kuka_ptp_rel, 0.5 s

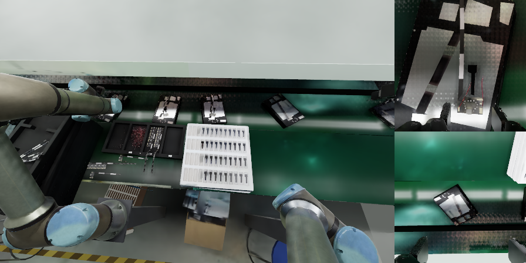R joints 46 -127 111 -96 -71 -40, 373 -469 543, 46 0 -89, 0 100 1, 88. L joints 99 -48 106 -162 -84 -163, 611 675 51, 21 14 -97, -10 -98 -16, 49. Camera 80 5 886, 43 7 -90, 7 -100 -4

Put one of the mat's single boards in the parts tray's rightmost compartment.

L: PTP_REL {A1 -5.06, A2 -9.70, A3 17.15, A4 -19.09, A5 5.85, A6 5.93}
L: GRIP(49.6)
